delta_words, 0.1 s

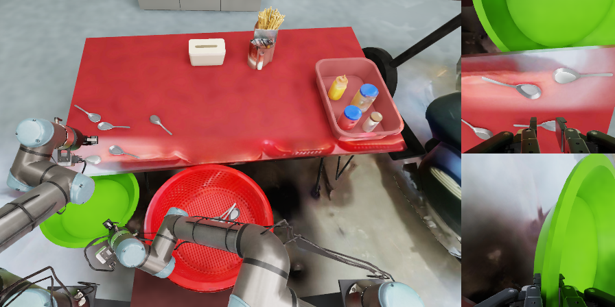R -420 1107 273, -51 75 42, -51 -66 56, 18. L -490 889 533, -2 89 45, -100 0 -4, 25. Camera 1078, 3 87 49, 100 -3 0

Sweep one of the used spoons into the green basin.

R left 1 up 1 away 1 close 18 L right 8 down 13 away 19 tipnear 4 open 1
